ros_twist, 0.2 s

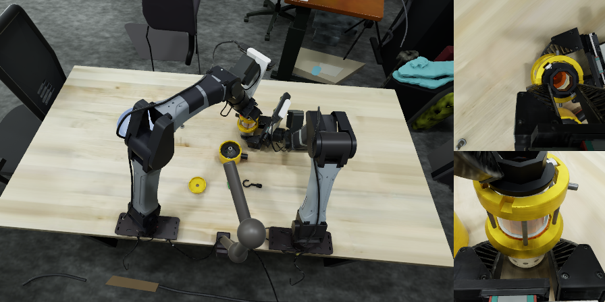R 409 -54 26, 34 88 -34, 93 -36 0, 56. L 402 -51 153, 37 -32 -87, -65 -76 0, 36. Camera -170 -8 846, 50 3 -87, 9 -100 2

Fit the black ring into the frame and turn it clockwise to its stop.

right_twist: {linear: {x: 0.000, y: 0.000, z: 0.000}, angular: {x: 0.00, y: 0.00, z: 0.00}}
right_gripper: {position: 0.015}
left_twist: {linear: {x: 0.002, y: -0.003, z: -0.024}, angular: {x: 0.03, y: 0.01, z: 0.00}}
left_gripper: {position: 0.025}
